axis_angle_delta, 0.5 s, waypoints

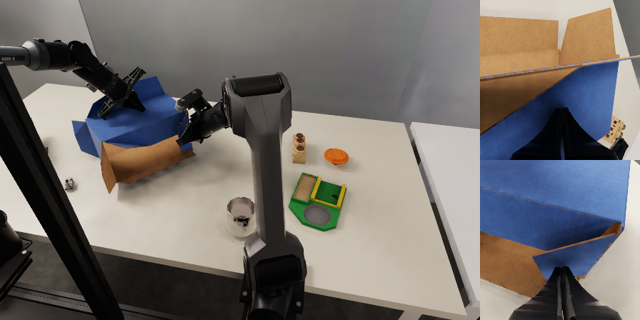R 394 -6 92, 30 68 -67, 91 -40 1, 0. L 406 128 158, 45 -37 -81, 61 -53 58, 0. Camera -316 -294 630, 75 15 -64, 20 -98 1

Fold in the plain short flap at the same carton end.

right position: 0.3 2.0 0.5; rotation: 0.88 0.43 0.20 1.0
left position: -0.5 0.1 -1.1; rotation: 0.41 0.88 -0.22 2.2
